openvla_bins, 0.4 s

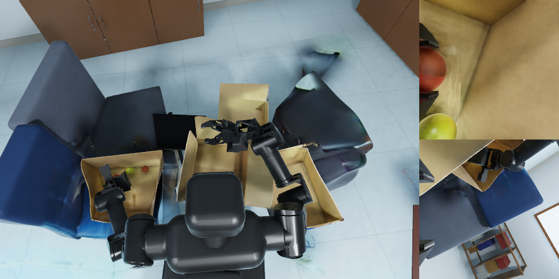R -24 -26 1077, -98 7 19, -16 -83 -54, 66. L -540 229 1457, -27 -15 95, 90 -38 20, 53. Camera 1401, -2 -50 -87

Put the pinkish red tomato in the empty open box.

128 128 128 128 128 128 161 128 126 127 128 128 128 122
